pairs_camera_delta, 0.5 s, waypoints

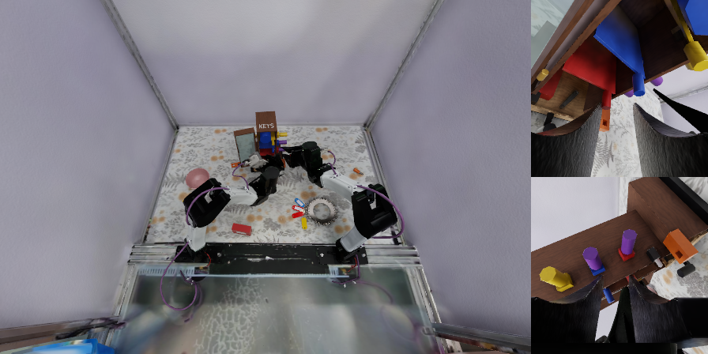R 93 -117 971, -34 -48 81, 4 85 53, 35. L 42 -91 979, -1 -83 56, 67 -42 -62, 40. Camera 957, -2 -51 -86

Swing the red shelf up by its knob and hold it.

R: position x=+42 y=+24 z=+8 rotation rx=-2.8 ry=+2.6 rz=+0.7 grip=+1 | L: position x=-17 y=+12 z=+12 rotation rx=-0.9 ry=-3.1 rz=-1.8 grip=-1
